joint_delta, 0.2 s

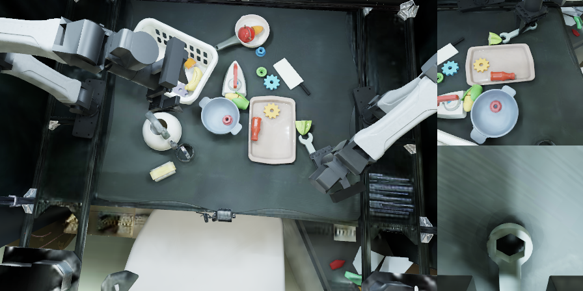R joints 34 93 49 -49 0 -69, -135 -272 18, 3 -3 -100, -42 91 -3, 17. L joints -1 74 77 -46 0 -1, -43 125 257, -9 -74 -67, -99 11 1, 73. Camera -305 21 937, 20 1 -98, 3 -100 -1

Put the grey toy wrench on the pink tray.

R525497517482502526483
